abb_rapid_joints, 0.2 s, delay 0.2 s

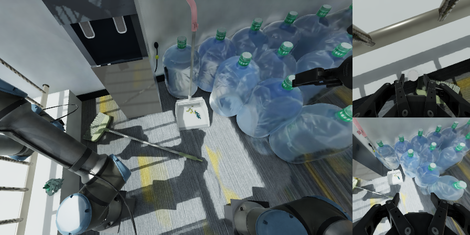R joints -72 -55 -110 -78 83 15, 381 -375 726, 49 1 -87, 2 -100 0, 88. L joints -30 -132 -113 -14 98 -29, 380 796 191, -1 26 -97, 100 0 -1, 58. Camera 75 -31 1065, 47 7 -88, 7 -100 -5
T_ROB_R: MoveAbsJ [-72.5,-55.1,-110.3,-77.5,83.3,14.6], vmax, fine, tool0;
T_ROB_R: g_MoveTo 87.6;
T_ROB_L: MoveAbsJ [-29.5,-131.6,-113.3,-13.9,97.6,-29.0], vmax, fine, tool0;
T_ROB_L: g_MoveTo 58.3;

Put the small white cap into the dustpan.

T_ROB_L: MoveAbsJ [-29.4,-133.1,-112.8,-12.8,97.5,-28.9], vmax, fine, tool0;
T_ROB_L: g_MoveTo 17.9;
